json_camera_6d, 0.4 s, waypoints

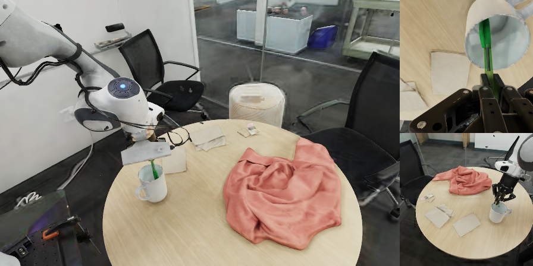R -171 83 860, 3 56 83, -97 21 -11, 10. Camera 745, -9 -79 -60
{"arm": {"position": [-0.171, 0.083, 0.860], "rotation": [0.233, 0.804, -0.548, -0.972, 0.209, -0.108], "gripper": 0.010}}

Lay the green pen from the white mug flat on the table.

{"arm": {"position": [-0.188, 0.044, 0.821], "rotation": [0.223, 0.812, -0.540, -0.975, 0.192, -0.114], "gripper": 0.000}}
